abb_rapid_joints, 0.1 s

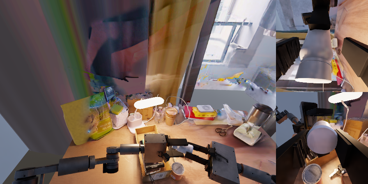R joints 87 -92 -66 -88 110 72 -101, 436 -216 176, 41 91 1, 91 -41 0, 39. L joints 39 101 -31 -50 10 -26 46, 448 -188 173, 2 -100 0, -1 0 -100, 72. Base. Camera 123 2 688, 82 0 -57, 0 -100 0
T_ROB_R: MoveAbsJ [87.2,-92.4,-65.8,-87.6,109.9,72.1,-100.7], vmax, fine, tool0;
T_ROB_R: g_MoveTo 39.0;
T_ROB_L: MoveAbsJ [39.1,101.0,-31.4,-49.5,9.5,-26.2,45.7], vmax, fine, tool0;
T_ROB_L: g_MoveTo 71.7;
Set_base [0.0,0.0,0.0];

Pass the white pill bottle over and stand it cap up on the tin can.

T_ROB_R: g_MoveTo 31.6;
T_ROB_L: g_MoveTo 65.7;
